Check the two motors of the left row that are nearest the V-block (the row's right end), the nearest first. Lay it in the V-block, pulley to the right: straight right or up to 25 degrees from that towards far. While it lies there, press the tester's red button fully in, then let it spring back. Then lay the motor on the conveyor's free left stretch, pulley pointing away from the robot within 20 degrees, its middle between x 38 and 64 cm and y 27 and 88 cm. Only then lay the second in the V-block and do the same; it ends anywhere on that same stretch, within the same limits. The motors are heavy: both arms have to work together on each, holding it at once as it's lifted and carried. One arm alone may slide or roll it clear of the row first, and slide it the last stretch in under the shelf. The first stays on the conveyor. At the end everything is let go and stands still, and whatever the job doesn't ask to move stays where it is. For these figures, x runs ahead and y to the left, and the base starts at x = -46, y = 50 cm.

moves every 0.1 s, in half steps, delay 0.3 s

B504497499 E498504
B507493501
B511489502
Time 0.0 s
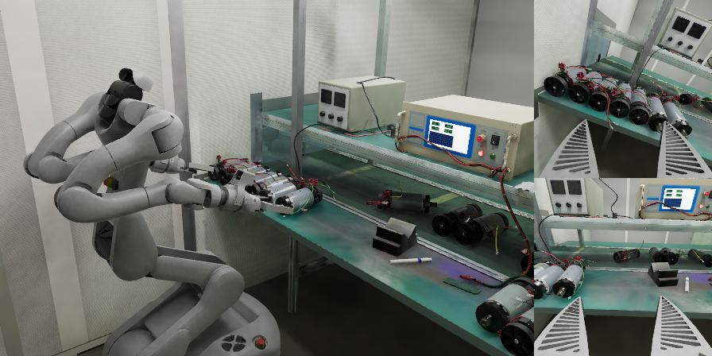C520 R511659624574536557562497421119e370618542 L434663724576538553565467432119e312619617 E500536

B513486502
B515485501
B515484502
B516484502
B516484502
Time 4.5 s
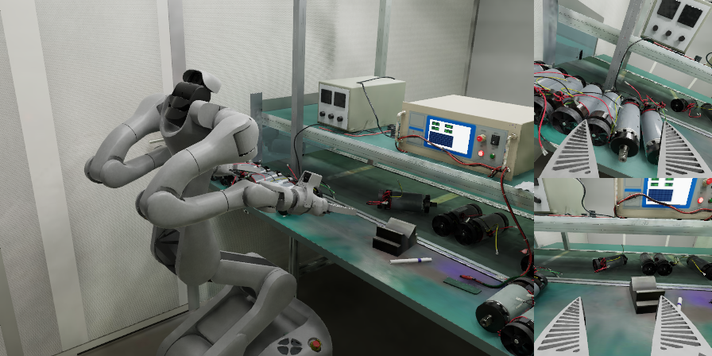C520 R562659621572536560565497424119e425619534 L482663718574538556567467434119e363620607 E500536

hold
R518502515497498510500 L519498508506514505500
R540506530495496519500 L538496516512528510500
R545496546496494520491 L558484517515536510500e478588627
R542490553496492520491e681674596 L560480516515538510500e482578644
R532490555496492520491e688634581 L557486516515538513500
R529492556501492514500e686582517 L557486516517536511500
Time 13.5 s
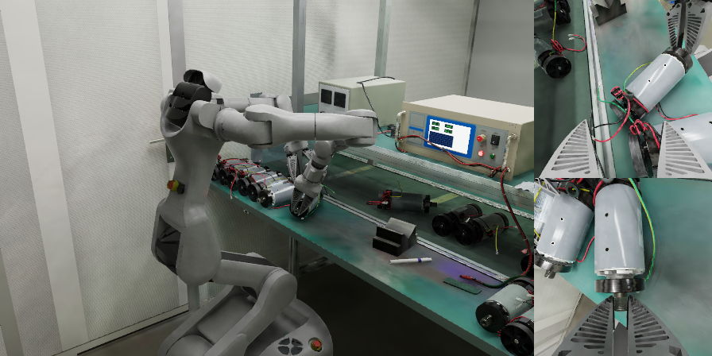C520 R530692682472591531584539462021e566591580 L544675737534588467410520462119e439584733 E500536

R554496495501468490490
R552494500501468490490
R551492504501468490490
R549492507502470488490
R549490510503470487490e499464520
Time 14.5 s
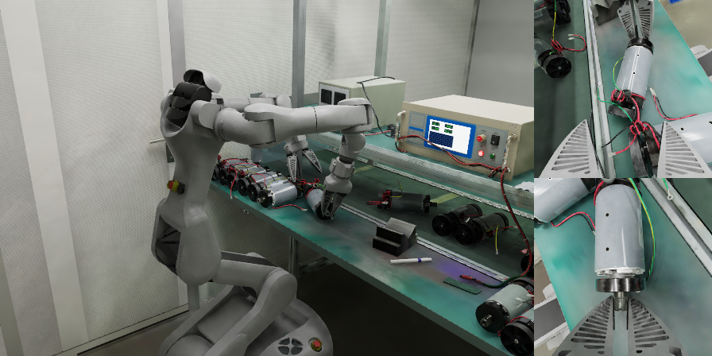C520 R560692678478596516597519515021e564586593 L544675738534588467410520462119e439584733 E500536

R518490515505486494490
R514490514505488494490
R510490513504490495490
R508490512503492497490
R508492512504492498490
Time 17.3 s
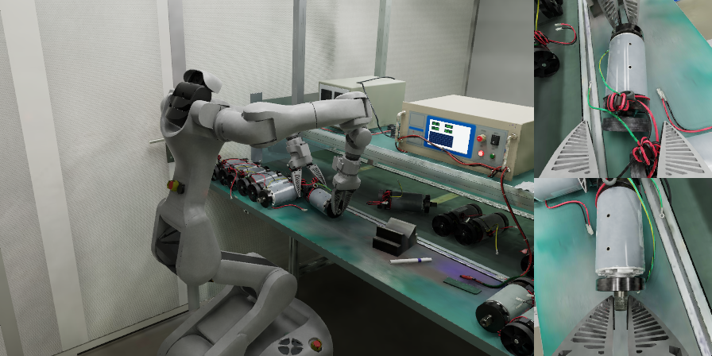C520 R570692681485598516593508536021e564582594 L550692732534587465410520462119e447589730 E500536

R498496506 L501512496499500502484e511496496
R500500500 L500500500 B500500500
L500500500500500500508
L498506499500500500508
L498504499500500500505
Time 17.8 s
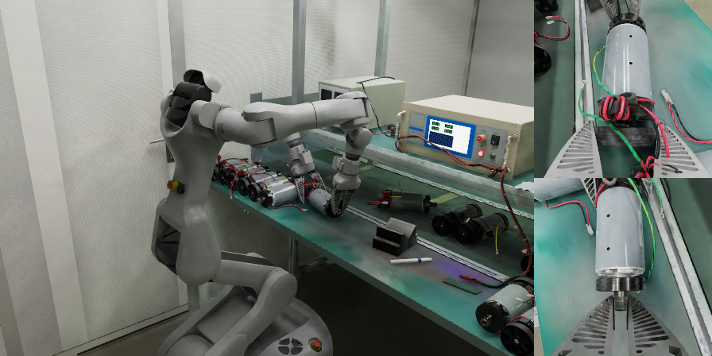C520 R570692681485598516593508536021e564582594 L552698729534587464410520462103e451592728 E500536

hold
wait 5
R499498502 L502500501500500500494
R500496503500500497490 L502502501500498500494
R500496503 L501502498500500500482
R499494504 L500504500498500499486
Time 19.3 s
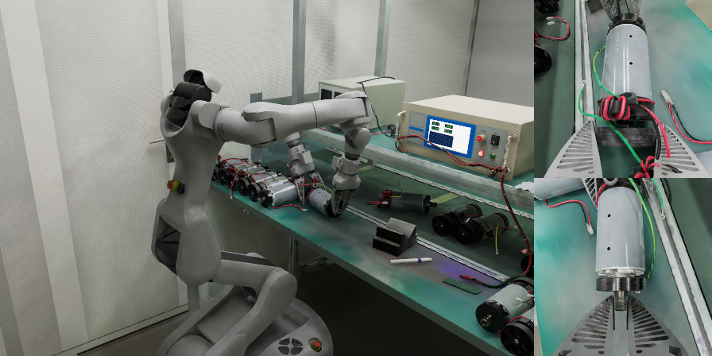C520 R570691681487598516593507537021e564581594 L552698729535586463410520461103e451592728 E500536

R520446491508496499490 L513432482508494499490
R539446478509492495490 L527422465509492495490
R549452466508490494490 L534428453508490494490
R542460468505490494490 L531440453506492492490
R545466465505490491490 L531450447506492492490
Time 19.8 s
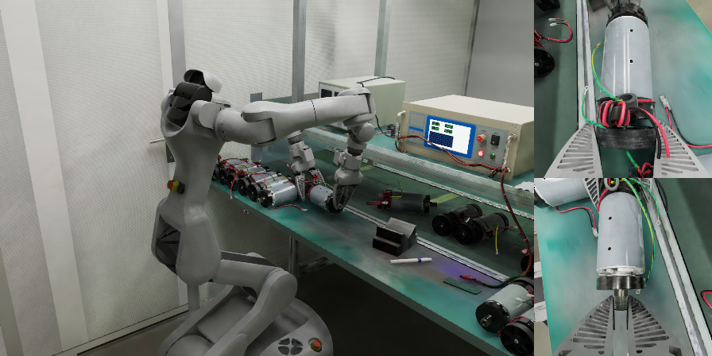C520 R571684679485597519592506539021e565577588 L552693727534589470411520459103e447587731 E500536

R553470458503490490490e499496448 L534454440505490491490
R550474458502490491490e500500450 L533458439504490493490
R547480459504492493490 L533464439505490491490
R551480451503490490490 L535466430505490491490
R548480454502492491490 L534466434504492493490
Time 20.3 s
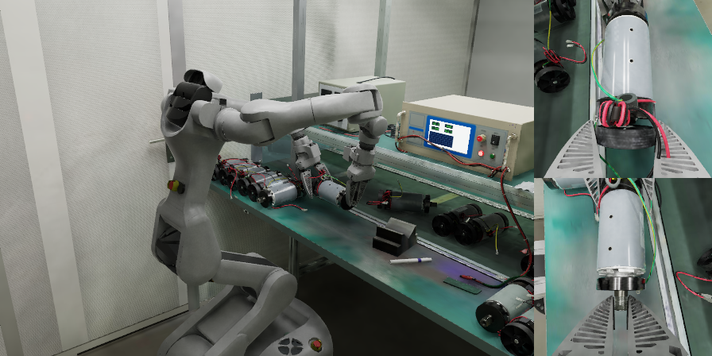C520 R582677669489597520587500549021e566573576 L559684715540589479417526452102e443582732 E500536

R548480454502490491490 L535470436504492493490
R552482453503490490490 L538472430505490491490
R548482454502492491490 L535474433505490491490
R547484456504492493490 L535476433505492491490
R551484451505490491490e487514453 L540476430506492492490
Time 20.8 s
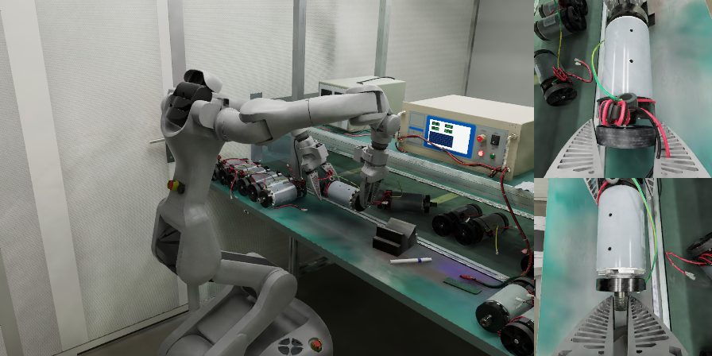C520 R593673657494598520581493558021e565572565 L565679701546588487423532445102e448583731 E500536

R548486454504492493490e488514459 L538476433505494494490
R548488454502494494490 L538480433504494493490e552526463
R552490450502494491490 L543482429504492493490e557528456
R550490453502496491490 L542482431504494493490
R550492453502496494490 L543482432502496494490
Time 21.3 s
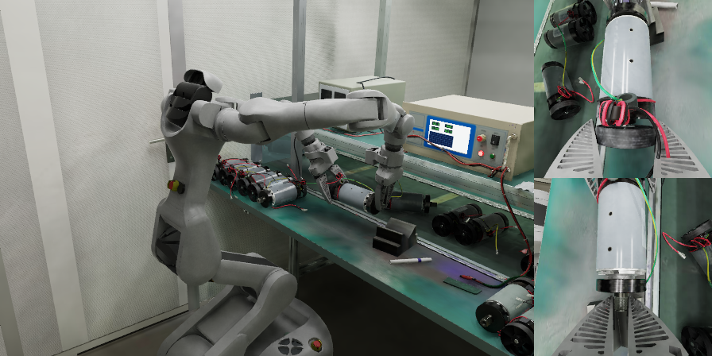C520 R604671645497598522575488565021e563574555 L573676687551586496430538440102e459587725 E500536

R554492451504496495490 L549484432502496494490
R551494454504496495490 L547486435502496494490
R551496457502496494490 L548486436502498494490
R554498454 L552486437504498495490
R550500456503498497490 L550486437
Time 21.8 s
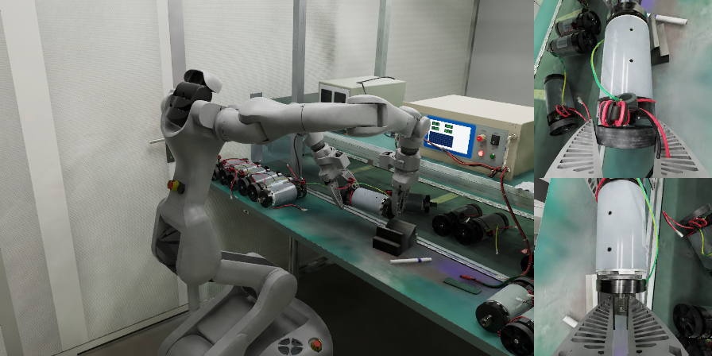C520 R616670632501597522571484569021e561576548 L582675672553585501435542436102e472592713 E500536

R543504461 L545486443
R540502468 L541486451501500496490
R535500474 L536488460
R529500480501500496490 L531488466e518474466
R523500488e500490503 L526488472e513470475
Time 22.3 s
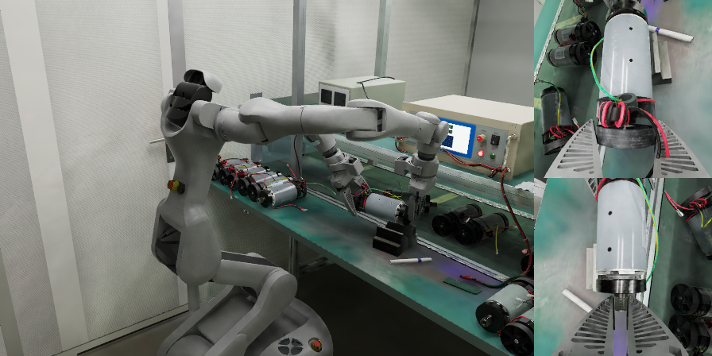C520 R627671621502597523568482571021e560578547 L591676661554584504437543435102e483589701 E500536

R519498493e501488506 L524482478
R521488497 L527480483
R518490500 L524482486502500494490
R514496499 L519486487
R510498498 L516488487e504470485
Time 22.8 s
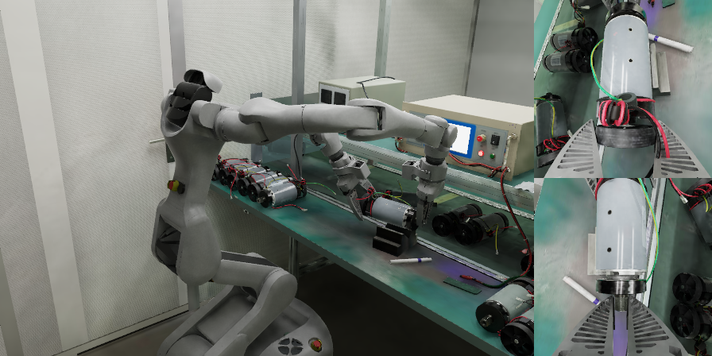C520 R632672616503597522568482571021e561578548 L596677655554584505438543435102e487586694 E500536

R510498498 L516488487e504464485
R512496502 L517482488
R510494503 L518482491
R507496504e501488506 L515484492
R506496505e500488503 L511484493
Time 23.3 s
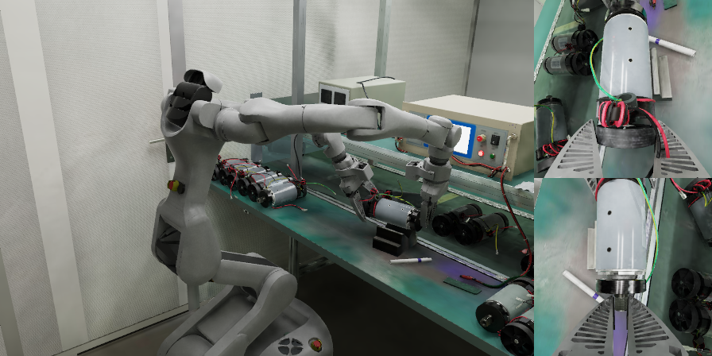C520 R634672614503597523567481572021e561578548 L598678653554584505438544435102e489583690 E500536

R506490508 L512480495
R506490508 L513480497
R506490508 L511482496
R505492507 L509484495
R503494505 L509486495e498486499
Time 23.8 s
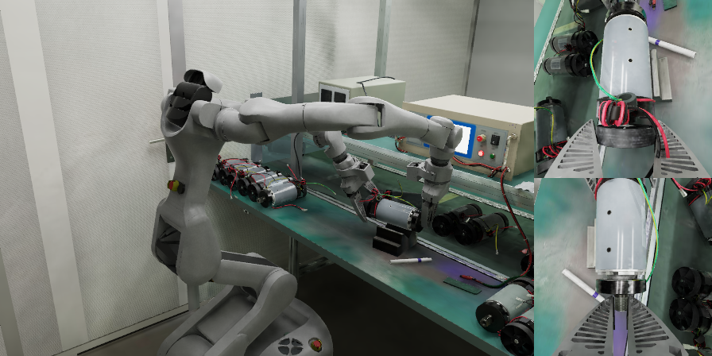C520 R634672613503597523568482571021e561577549 L598677652554584506438544435101e489582689 E500536

R503494505 L509486495
R503494505 L509486495
R503494505 L509486495
R503494505 L509486495
R503504505 L509496495
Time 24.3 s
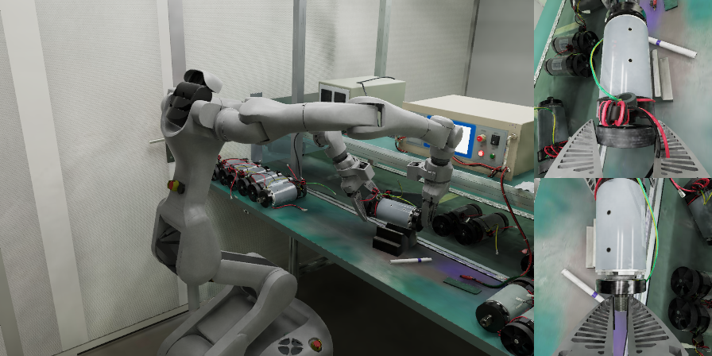C520 R635672614503597523568481571021e561577549 L599677652554584506438544435101e489581689 E500536

R502512504 L508504494
R502516504 L508508494
R500514503 L508506494
R500508503 L508500494e499482494
R500508503 L506500492e499478494
R500510503 L506496492
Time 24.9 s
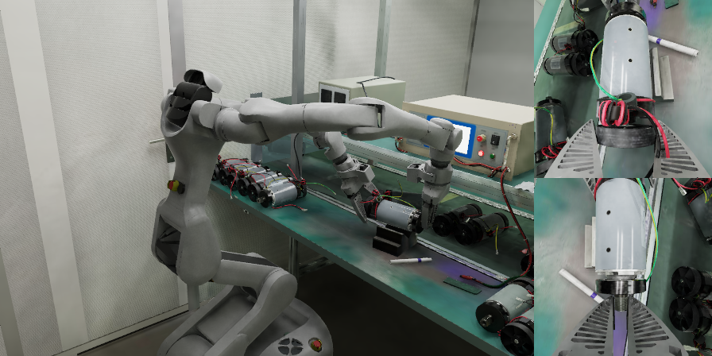C520 R635674614503597523568481571021e561578549 L599679652554584506438545435101e489581689 E500536

R502510504 L508496494
R500510503 L508498491
R500506503 L508496491
L508494491
L508492491
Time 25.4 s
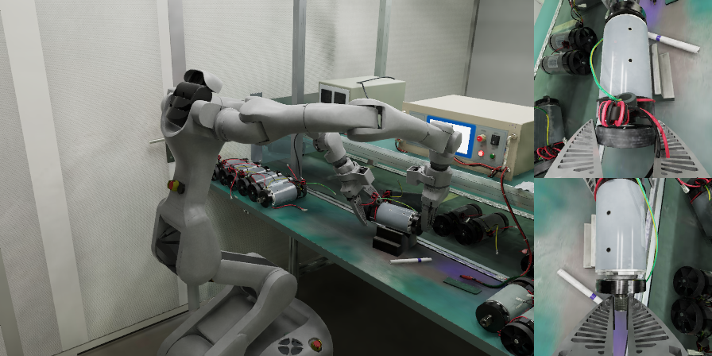C520 R635676614503597523568481571021e562579549 L599682653554584506438545435101e490580688 E500536

L508492491
L508492491
L506490492e498488499
L506490492e498488499
L506488492
L506490492
L506490492
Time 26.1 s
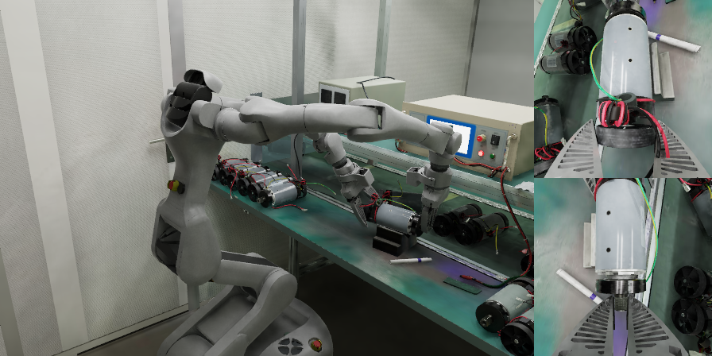C520 R635677614503597523568481571021e562579550 L599682653554584506438545435101e490580688 E500536

R500500503502500501528 L506490492500502497520
R500500503502500501528 L506490492500502497520
R500502497500500500520 L505492494498502499519
R498506493 L497502500499500502505
R499506492 L496502502
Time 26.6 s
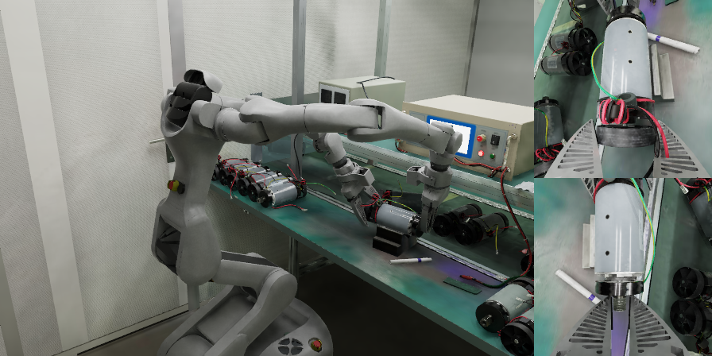C520 R635676615503597524568480571036e562579550 L600681652555583505438545435109e490579688 E500536

R501502493 L496502502
R499502494 L496502502
R504474485500502500507 L483488502493500499500
R509446474500502500507 L475472502484502500500
R514426470 L471466504482502500500
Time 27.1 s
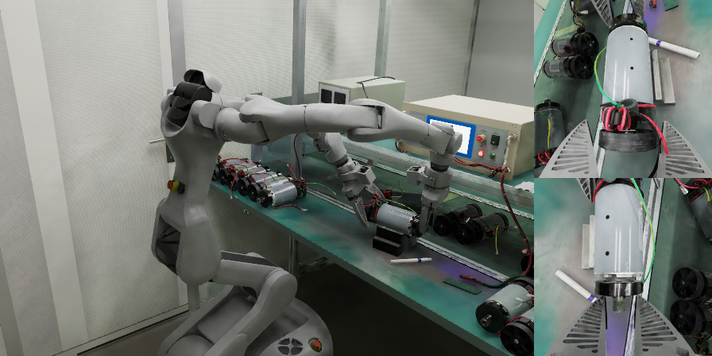C520 R635677615503597524568480571047e562579550 L600680651556583505438545435119e489579689 E500536

R510448485 L483474504490500499500
R512446495503502490494 L492486504487500500500e481484529
R514432493503506484494 L492490501480502499500e475486536
R517416496504510483500 L495484506478502498500
R511440499503506490500 L495490506486500498500
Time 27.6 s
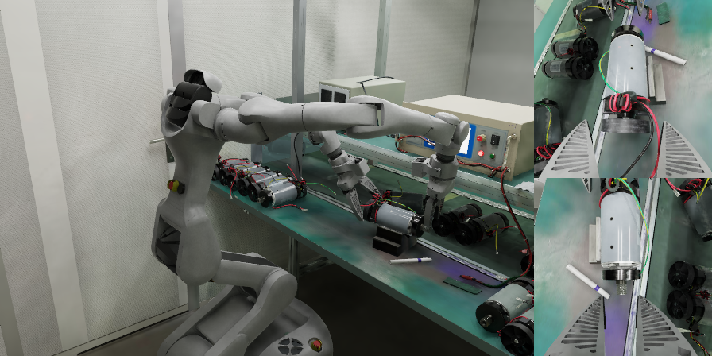C520 R637667609504597523568481570052e560576547 L595676651556583495438538432119e485578699 E500536

R511442499505506488493e481474473 L497494503484502500500
R516432493504508483493e474474463 L495498496479502501500
R526402503506510477500 L496498505477502499500
R516432506506508484500 L495500503486502498500
R512442502504508485491 L497500503486500498500
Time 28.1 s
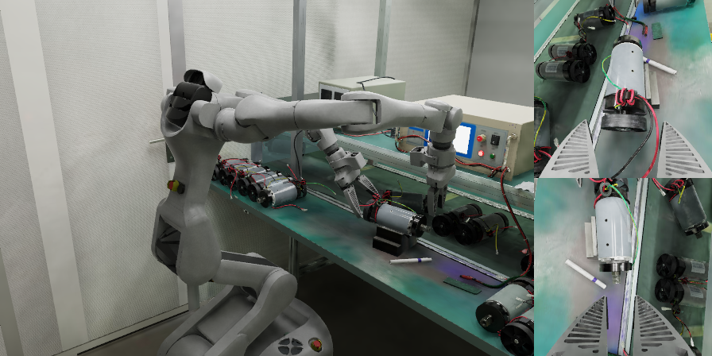C520 R639654607515596523570473566041e556572539 L594674652556581481436527428119e479577707 E500536

R514432496503510481491e476488472 L496502499480502499500
R516416500505512478500e475488471 L499500504477502499500
R518428507507506482500 L501500506484500500500
R516434506506506484492 L501502506484500500500
R518432497504510480492 L500500503480502499500
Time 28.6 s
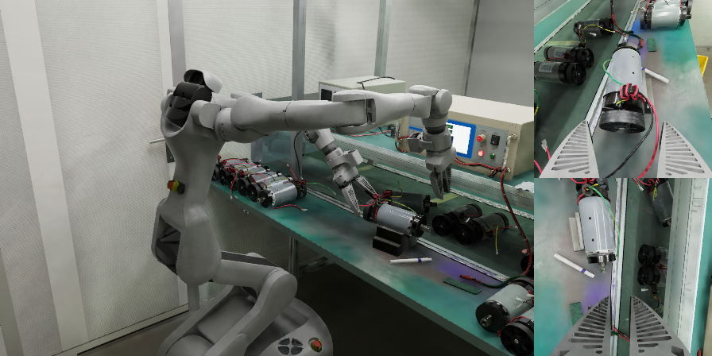C520 R642639606531592523570461559030e550570532 L593674652555576467435515425119e474580713 E500536

R520418501505512475500 L499502507477502499500
R510444503504508485500e489488488 L501502506486500498500
R512446505503508487492e492480494 L502504504486500498500
R523424504504510480492 L502502501480502499500
R529414503505512475500 L501504506477502499500
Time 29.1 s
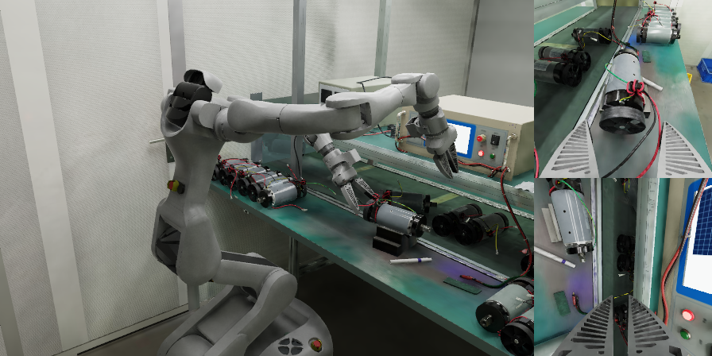C520 R647624606548585523567448553021e547570528 L593674653555570454434503425119e471585716 E500536

R516446503504508485500 L501502506487500500500
R517452504503508487495 L502504504487500500500
R525444505504508483495 L502502501483502499500e495532496
R525446505501508483500 L500506500480502499500e497536495
R519454505502508486500e499472504 L497510497484502500500
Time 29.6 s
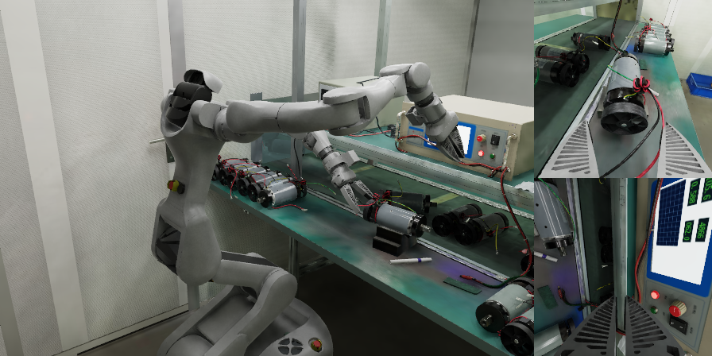C520 R652611606560577520564438546011e546567528 L593675654554563444433492426119e469589717 E500536

R510472503502504491500 L500504497492500501500
R509482502499502494496 L501498496
R512476505501504493500 L499496494
R511478506502504494500 L498496496
R506486505501502496500 L498496496
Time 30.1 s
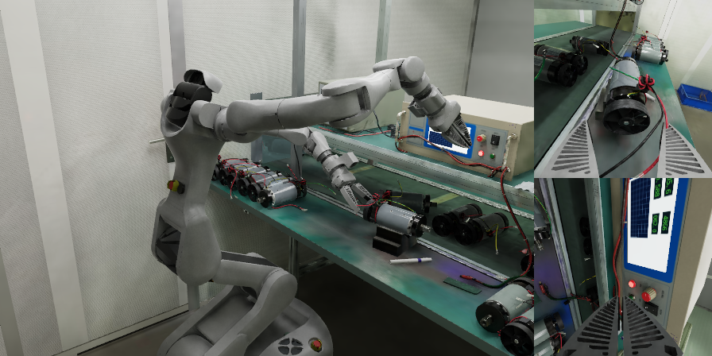C520 R657601607570570518559431541002e547563529 L594676655554556437432485428119e469595716 E500536

R505486504 L500498497
R505488504501502496500
R505488504
R503488503
R505486504503502497500
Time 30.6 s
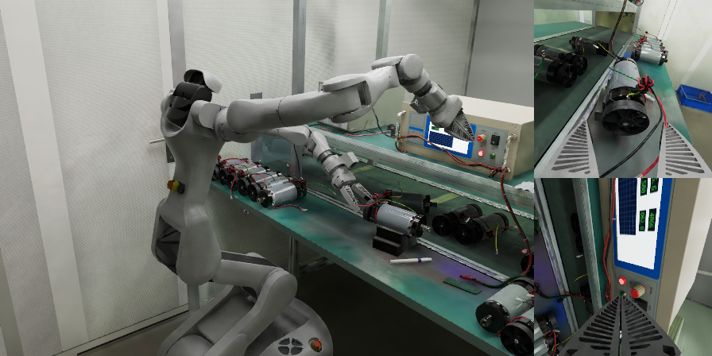C520 R660597608573566516557428540000e548561530 L594676654554556437432484428119e469595716 E500536

R502490504
R497496503
R497496503
R497496503
R497496503
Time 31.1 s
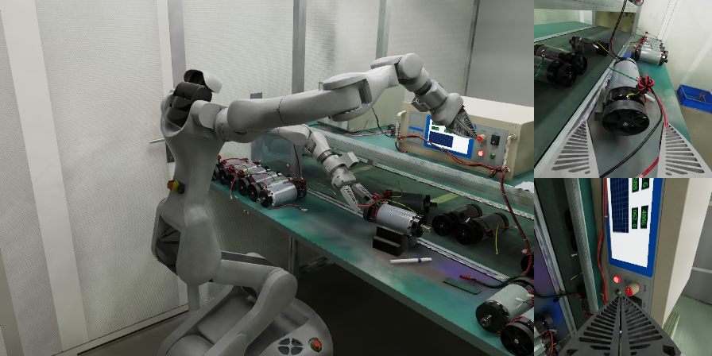C520 R661595609575565516556426538000e548560531 L594676654554556437432484428119e469595716 E500536

hold
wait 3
R503500500
R507502498
R510504498
R507506501
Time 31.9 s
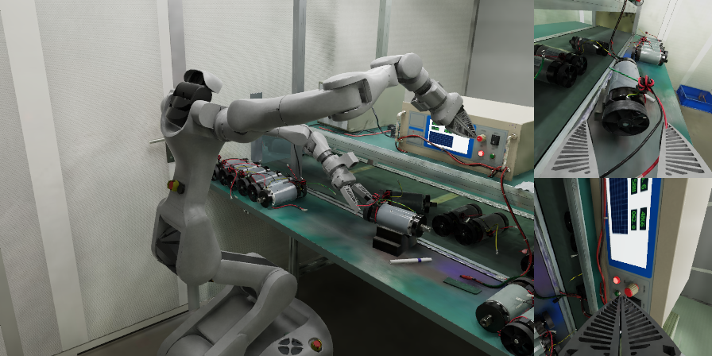C520 R661595609575565516556426538000e548560531 L594676654554556437432484428119e469595716 E500536

R506504499
R506502502
R508500506
R508502506
R506502505
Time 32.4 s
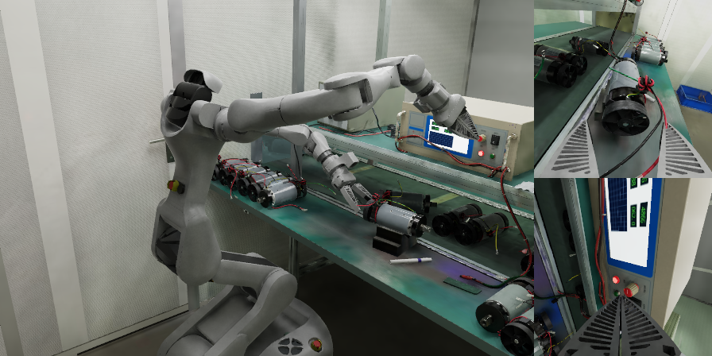C520 R663596609575564516556426537000e549560532 L594676654554556437432484428119e469595716 E500536

R506500505
R506500505
R506500502
R505500504
R506498505
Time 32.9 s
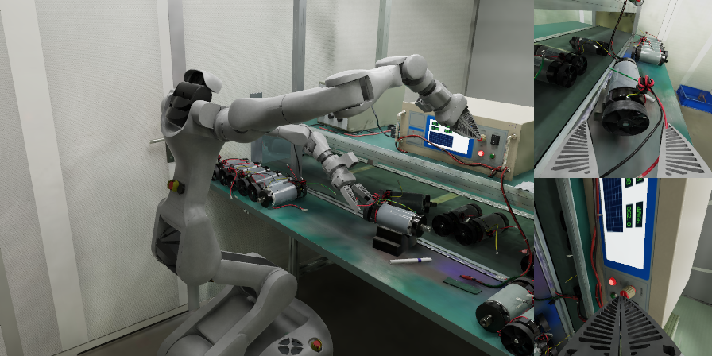C520 R665596611575564516556426537000e550558533 L594676654554556437432484428119e469595716 E500536

R506500505
R506500505
R506500505
R507500504
R500500500
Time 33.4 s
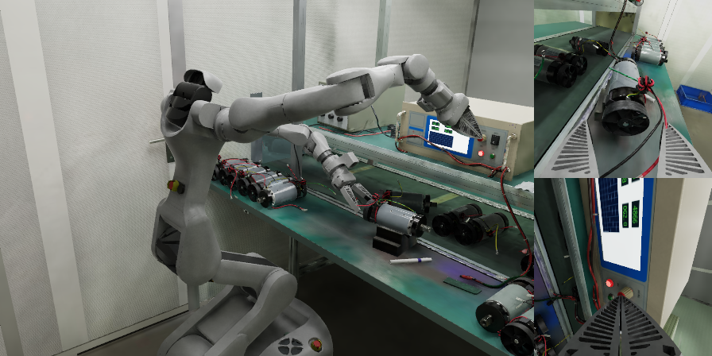C520 R667596612575564516556426537000e551557535 L594676654554556437432484428119e469595716 E500536

R500500500
hold
R503498497
R482516487499498504514
R459534477496496507508
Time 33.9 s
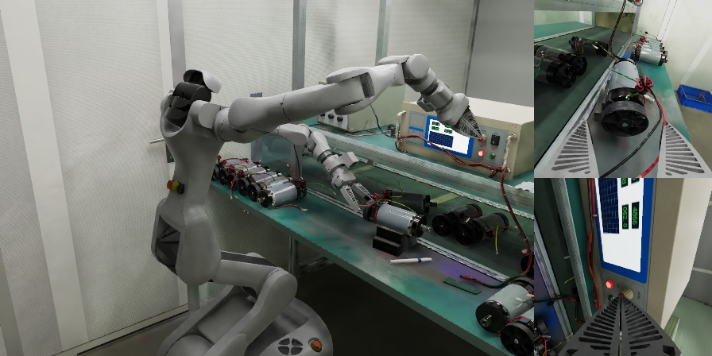C520 R666596612574565516556426537000e550557535 L594676654554556437432484428119e469595715 E500536

R448538475498494509505
R452540486497492510508
R456546497496490515511
R459554497494488516507
R477532496497492510500
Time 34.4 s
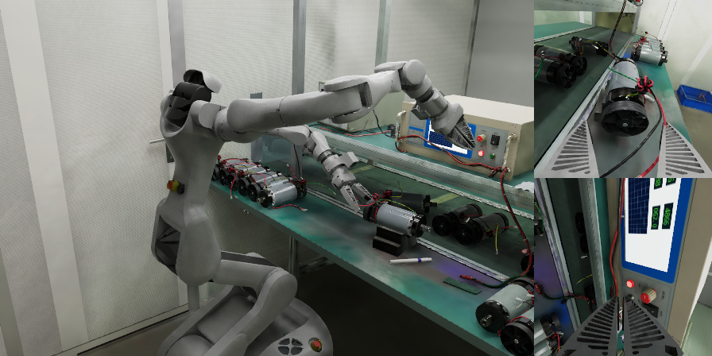C520 R659604608570570516559431541008e548562530 L594676654554556437432484428119e469595715 E500536

R482532500495492512514
R473552501493490518514
R466564503491488521507
R468566504491488521514
R468570504491488521513
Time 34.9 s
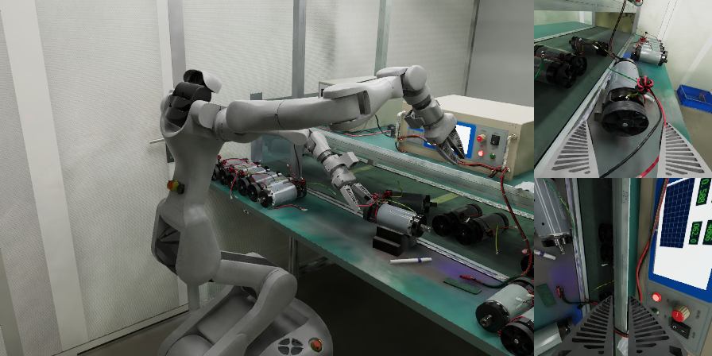C520 R651615607560578518564440549025e547565528 L594676654554556437432484428119e469595715 E500536

R467572502491488521507
R469572503492488519511
R471574504493490518511
R471574504493490518506
R482546500494494511500
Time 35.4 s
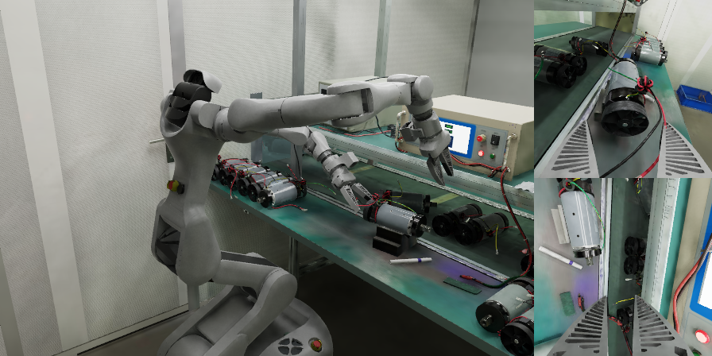C520 R643631609543588518567455559043e549564531 L594676654554556437432484428119e469595715 E500536

R483548502496494507507
R478560508498494509507
R474568507497494510500
R482546503496496507500
R487538503498498506500
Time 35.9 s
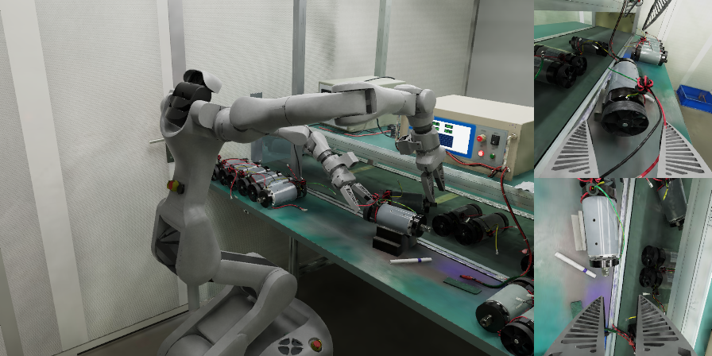C520 R637646610533593516567465565055e551565533 L594676654554556437432484428119e469595715 E500536

R489536504
R487536503
R489530501499498502500
R493528496
R494524498
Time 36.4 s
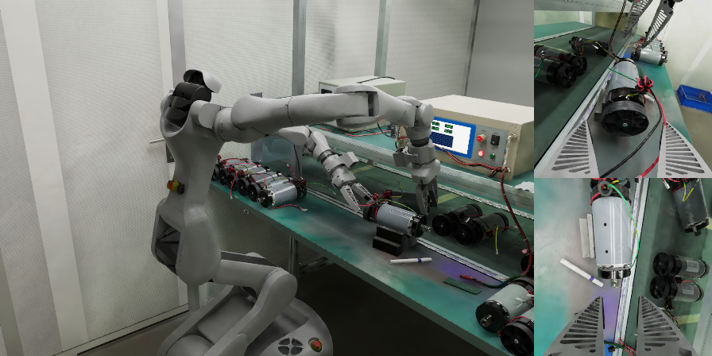C520 R634656611528595516567469567057e552567535 L594676654554556437432484428119e469595715 E500536

R495520496
R497518495
R497516495499500502500
R497516495
R497514497
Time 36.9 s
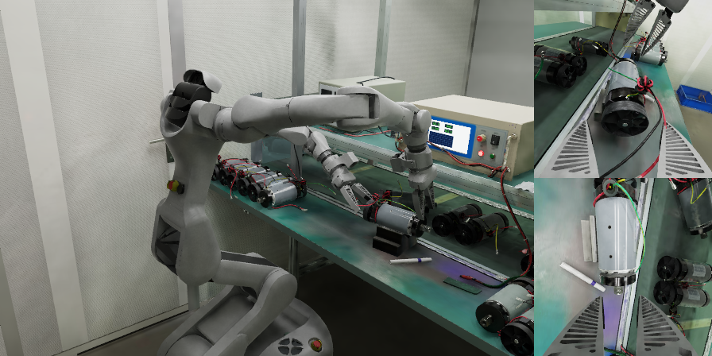C520 R632661612527595516567469568057e552568535 L594676654554556437432484428119e469595715 E500536

R497510497
R497508497
R500506497
R500506497
R500504497
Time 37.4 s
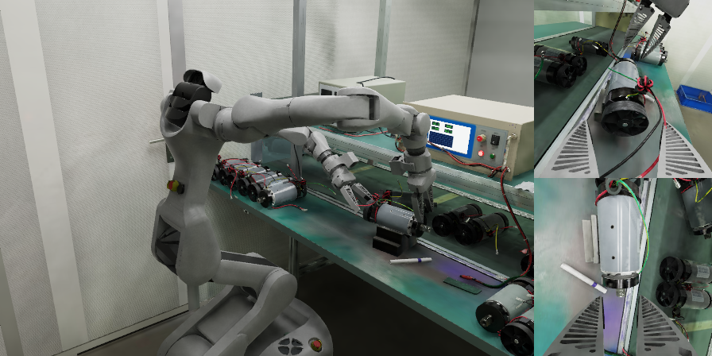C520 R631663612527595516567470568057e553568535 L594676654554556437432484428119e469595715 E500536

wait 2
R510528500497498500500 L512514486498500496500
R519552505496498499500 L521526471
R514562509496498499492 L524534465497502497500
R509560508497498500492 L525534466
R508548506499498502491 L520528470
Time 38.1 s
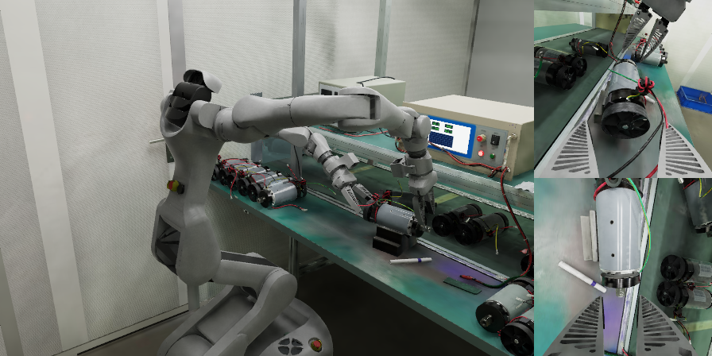C520 R633667612528595515567470568057e554569536 L595677652555554436432484428119e470596714 E500536

R503536505 L515520473
R501518506500500500475e503514505 L506512487501500498495
R498506506500500500477e502512501 L501506496501500498495
R498504499499500502492 L499504502
L497504500
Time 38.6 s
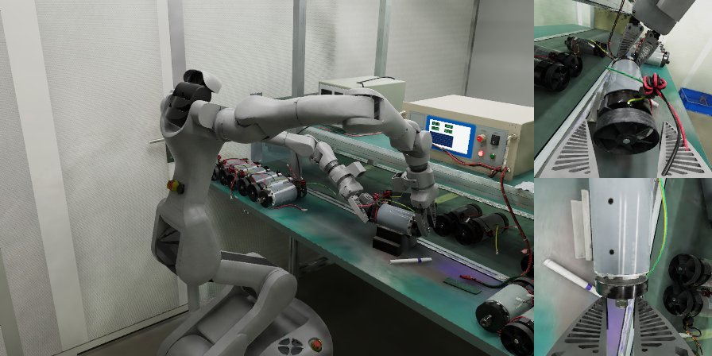C520 R636678613528595514566471569037e557571541 L601683646555553435431484429119e477600706 E500536

L497504500
L497504500
R497500500500500500488 L497504500502500501473
R497500500500500500488 L497504500502500501473
R497500500500500500489 L497504500499500502474
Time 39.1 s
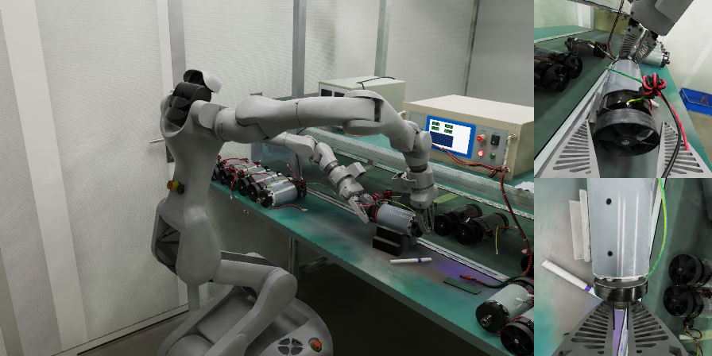C520 R636678613528595513566471569021e557572542 L601683646556552435431485429116e476600706 E500536

L498504499
L498504499
L497504500
L497504500
L497506500
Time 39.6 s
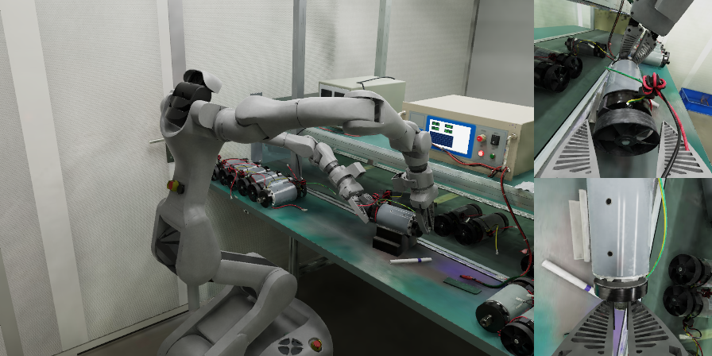C520 R636678613528595513566471569021e557572542 L601683646556552435431485429116e476600706 E500536

L497504500
L497504500
R499492502 L497498500
R497484503 L497490500
R496468505 L496472505
R496456507 L496454507
R498450514 L500442513
R504448524 L506438521
R507462519 L508452515
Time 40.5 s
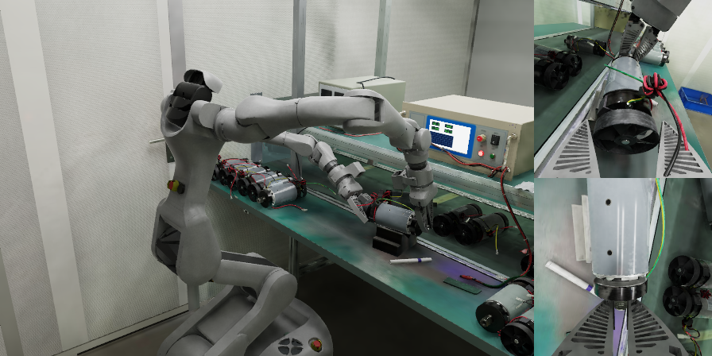C520 R635676614527596512566472570021e557571542 L599682646554554435432484429115e476599708 E500536

R509474510 L511466509
R509484505 L512474502
R509484505 L512476502
R510484503 L512476502
R510484503 L512474502
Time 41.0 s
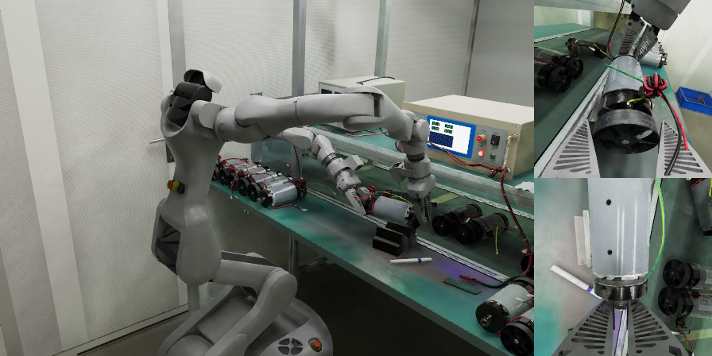C520 R634671616526596512566473570021e557569542 L598677648554554435432483429115e474596711 E500536

R507488504 L510478501
R506492502 L506484499
R503494503 L503490500
R502496501 L503494500
L501496498
L501496498
